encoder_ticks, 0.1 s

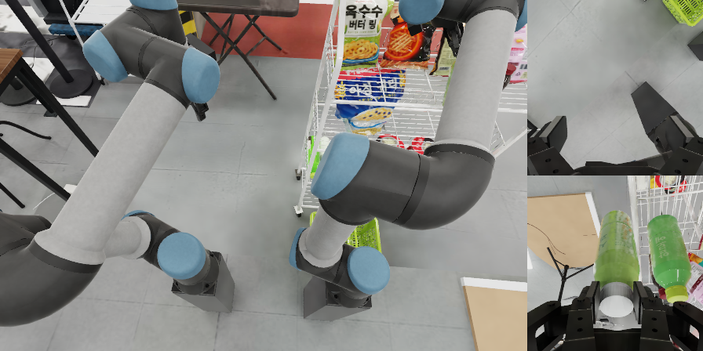R joints -198 -88 72 -81 -131 -102, 483 -434 235, -11 -65 -75, 99 -15 -1, 30. L joints -205 -115 97 -73 -91 18, 326 244 140, 1 -3 -100, -67 -74 1, 85. Camera -190 17 701, 50 3 -86, 8 -100 0
-202,1049,2868,1121,561,884,30,-283,745,3148,1217,1012,2250,85

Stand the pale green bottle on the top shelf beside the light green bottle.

-226,1078,2811,1122,649,805,0,-283,745,3148,1217,1012,2250,85
